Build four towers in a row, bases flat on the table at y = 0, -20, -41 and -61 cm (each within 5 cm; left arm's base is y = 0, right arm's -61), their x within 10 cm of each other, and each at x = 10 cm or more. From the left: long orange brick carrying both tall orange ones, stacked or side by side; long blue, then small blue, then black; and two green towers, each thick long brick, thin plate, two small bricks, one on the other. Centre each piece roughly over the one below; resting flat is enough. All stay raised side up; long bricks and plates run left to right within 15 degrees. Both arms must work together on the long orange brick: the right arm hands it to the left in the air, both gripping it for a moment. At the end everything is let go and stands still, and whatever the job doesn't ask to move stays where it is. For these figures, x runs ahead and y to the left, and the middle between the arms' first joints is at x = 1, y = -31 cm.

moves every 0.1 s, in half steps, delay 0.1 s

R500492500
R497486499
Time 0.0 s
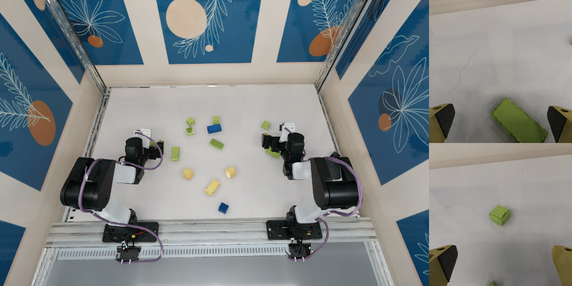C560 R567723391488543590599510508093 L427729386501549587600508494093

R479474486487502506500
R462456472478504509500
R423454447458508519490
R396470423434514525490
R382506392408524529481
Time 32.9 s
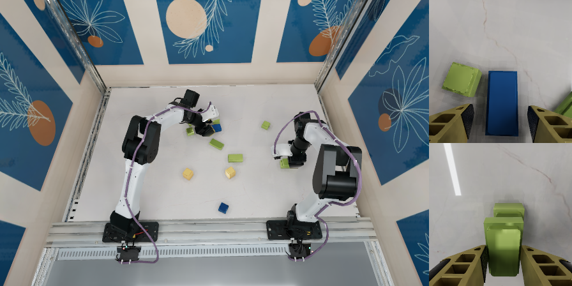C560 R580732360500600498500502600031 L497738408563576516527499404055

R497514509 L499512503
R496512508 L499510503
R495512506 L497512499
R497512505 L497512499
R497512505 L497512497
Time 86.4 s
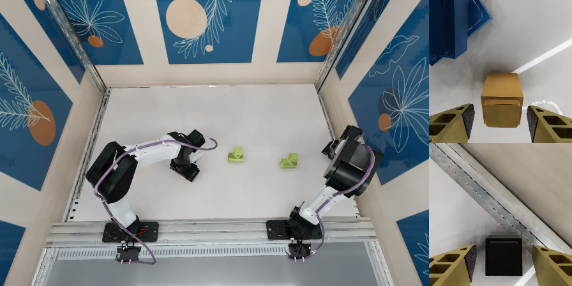C560 R634740372535587535570500429054 L470736346499600499584500446053

L511514509
L511514507
L508510504
R500500500500500500473 L505504503501500497473
R500500500500500500473 L503502501499500498473
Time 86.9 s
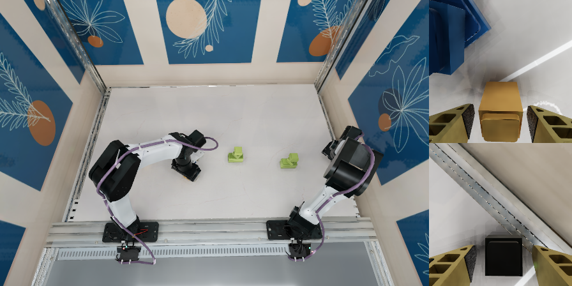C560 R634740372535587535570500429048 L471738348500600500584500446047

R500500500500500500486 L499502498499500498486
L499502498500500500495
R500482500 L499496498500500500495
R500462500 L499490498500500500495
R496416499500498500506 L497468499500498500505
R492368500498496501500 L496444499
R457330503494482500500 L483424505500494500500
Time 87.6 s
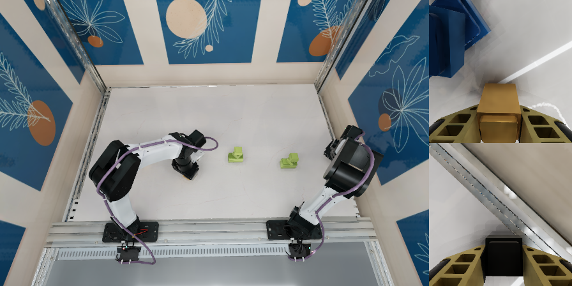C560 R634737371534588533570500429031 L471738348500600500584500446031

R416322501485466500500 L472404511502490499500
R350356484468444506500 L448404521501482497500
R311388467454430508500 L425412521502476499500
R294442451448422508500 L403422524500470500500
R295476443450420507500 L394424523498470501500
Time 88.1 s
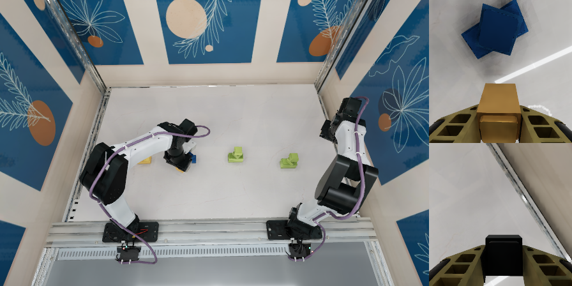C560 R613707378525589538589495454031 L463727352500600500590500457031

R301498441456420506500 L391420528500470500500
R308500449463418508500 L392418530502470499500
R312494461471418509500 L393418527502472499500
R311490467476416512500 L392420523502472499500
R311496473481416514500 L397428520500474500500
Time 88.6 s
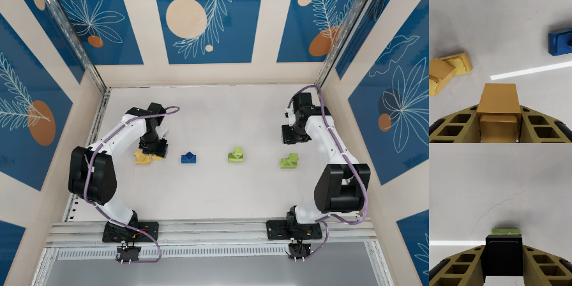C560 R572707373504597525599493511031 L440717361500600500598500483031

R309504474482414516500 L401438518500474500500
R309506474485414517500 L418468513498480501500
R308502476490414520500 L433496508496486499500
R305500479496414522500 L459520502494494500500
R306500481500412525500 L473530502496498499500
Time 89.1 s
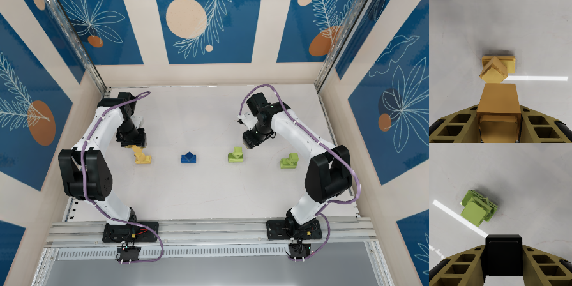C560 R533710370484598515576503564031 L422712366500600501600500503031

R300498489507412529500 L488524502
R296496493512412532500 L494518502
R298498492517414534500 L497506505
R298502492520416536500 L497502505
R334528493516430533500
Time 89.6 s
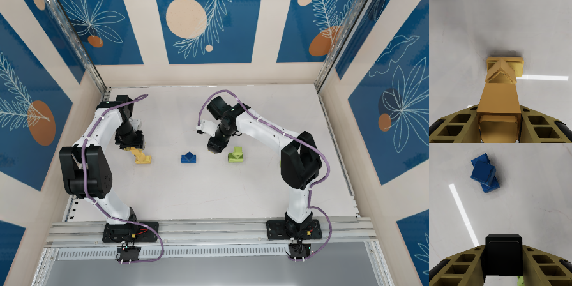C560 R498713368467594506535507594031 L420716366500600500600500504031

R367550496515444529500
R420548498508464520500
R452536500505478515500
R474516496501486510500
R482508491498490507500
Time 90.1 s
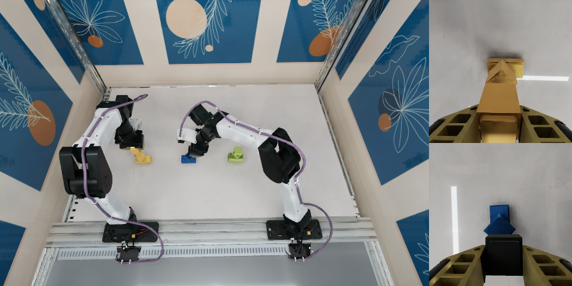C560 R476722369454589502503500600031 L420716366499600500600500504031

R486508490495492506500
R489510487495494504500
R491510486492496502500
R493510485492496500500
R495510485492496500500
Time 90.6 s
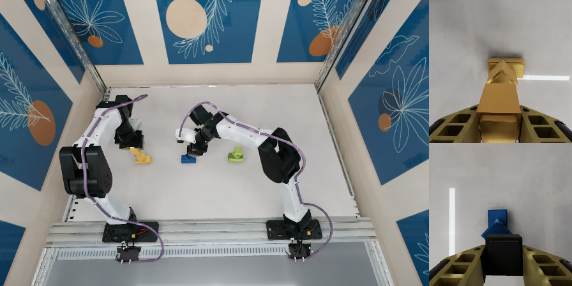C560 R474722369451587503501497600031 L419716366500600500600500503031

R496506489494496500500
R498500492
R501498496
R501496497
R502496499
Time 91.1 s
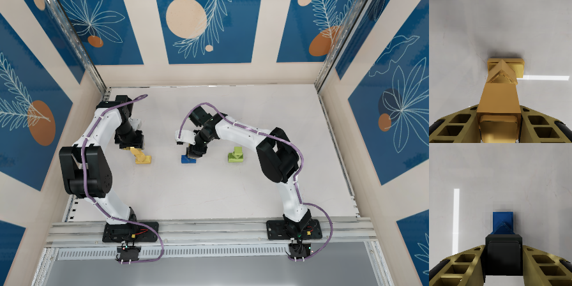C560 R473724368450587499499501600031 L419716366500600500600500503031

hold
hold
R499496503
R499496503
hold
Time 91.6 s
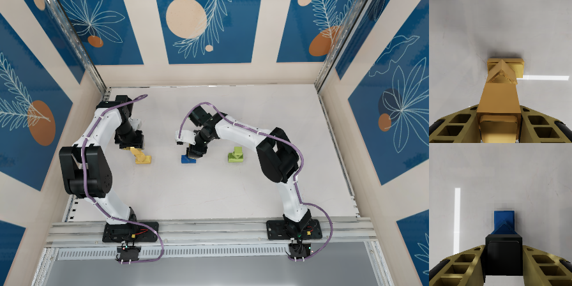C560 R474724367451587498499501600031 L420716366500600500600500503031

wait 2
R496506501 L501508497
R492510500 L501518497
R489516499 L501524497
R486518502 L503526501504498499500
R487516504 L502520508506498500500
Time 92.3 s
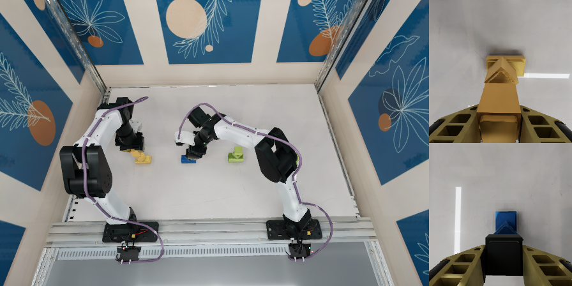C560 R473725367452588497498502600031 L420718364500600498600500503031

R490514507 L501516510506498500500
R491510511504502505500 L502508512506498500500
R493508511504502505500 L502504512506498500500
R494510508503502503500 L500504508
R496508508 L502504506
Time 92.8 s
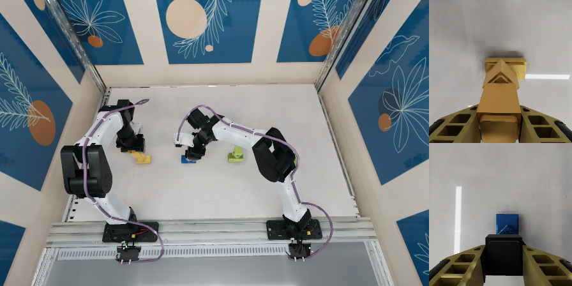C560 R472727366452588497497502600031 L420720365500600499600500503031

R496508508 L502502506
R496506508 L502502506
R496506508 L502500506
R497506505 L501500504
R501506504
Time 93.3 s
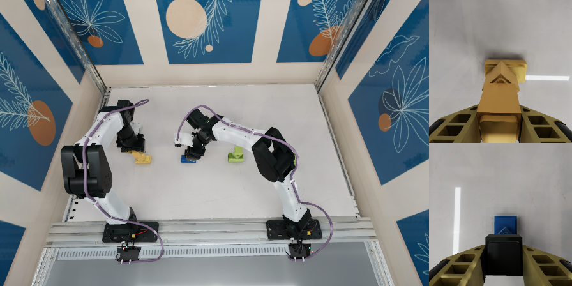C560 R471727367451587497497501600031 L420721365500600500600500503031

R504508501
R506506498
R504504499
hold
hold
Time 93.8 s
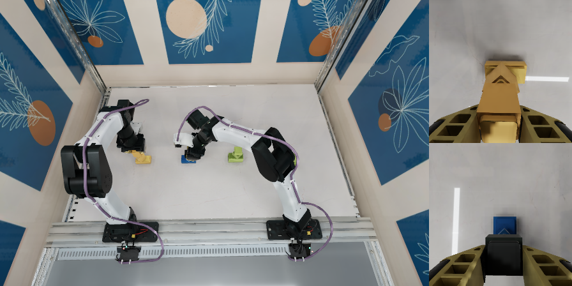C560 R471728367451587498497501600031 L420721365500600500600500504031

hold
R503500501500502500524 L500498500500502500523
R503500501500502500524 L500498500500502500523
R503498501500502500514 L500498500500502500514
R501496502
R499496503
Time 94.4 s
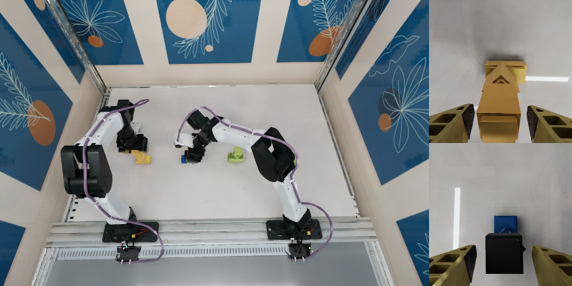C560 R472729367451587497498502600054 L420721365500600500600500504053

R499496503
R501478502 L500486500
R499460503 L500476500
R499418503 L500442500
R499378503 L501408502
R515382500500502500500 L512402505
R535408491497506497500 L526416496498504501500
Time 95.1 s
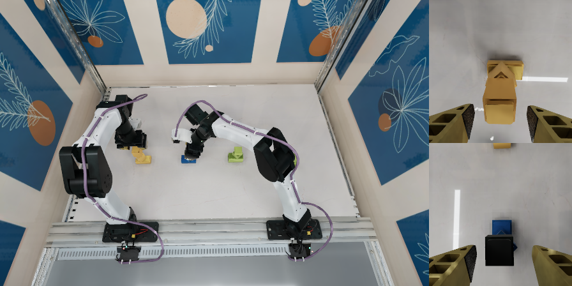C560 R470722368450587498498501600054 L420716367500600501600500504053

R587446477488516489500 L558438492492508500500
R625456478484526488500 L589450497492512500500
R639462482484530490500 L600456506492512500500
R627464485487530492500 L595468510490508501500
R577470486492520496500 L562482504488502502500
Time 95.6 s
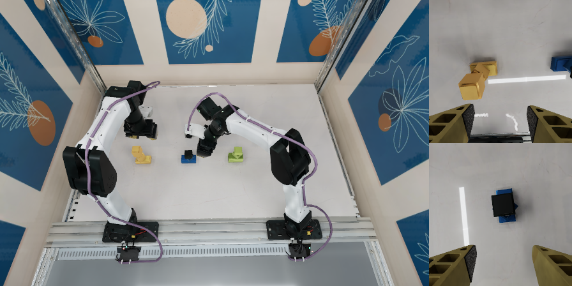C560 R486714367454589498511508599054 L434701371501600505600499493053

R541476485495510497500 L537490499488498502500
R519480486 L512496492490494503500
R512480486 L502498493492494502500
R512480486 L498500494494496502500
R512480486 L499500496494496502500
